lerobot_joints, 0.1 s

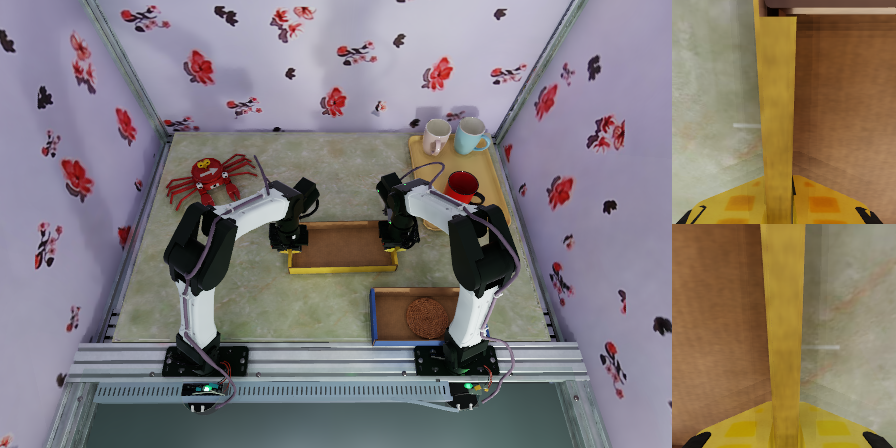R joints 23 107 72 -56 -2 21, 296 -173 30, -5 2 -100, 3 -100 -2, 9. L joints -33 112 78 -58 -1 -35, 292 115 27, -2 4 -100, 3 -100 -4, 8. Camera -174 2 949, 51 -1 -86, -1 -100 1
{"right_j1.pos": 22.7, "right_j2.pos": 107.5, "right_j3.pos": 71.6, "right_j4.pos": -56.3, "right_j5.pos": -1.9, "right_j6.pos": 21.1, "right_grip.pos": 9, "left_j1.pos": -33.4, "left_j2.pos": 112.5, "left_j3.pos": 78.3, "left_j4.pos": -57.9, "left_j5.pos": -1.4, "left_j6.pos": -35.2, "left_grip.pos": 9}

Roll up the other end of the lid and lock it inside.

{"right_j1.pos": 22.8, "right_j2.pos": 107.5, "right_j3.pos": 72.3, "right_j4.pos": -57.2, "right_j5.pos": -2.0, "right_j6.pos": 21.2, "right_grip.pos": 0, "left_j1.pos": -33.4, "left_j2.pos": 112.5, "left_j3.pos": 78.3, "left_j4.pos": -57.9, "left_j5.pos": -1.4, "left_j6.pos": -35.3, "left_grip.pos": 0}
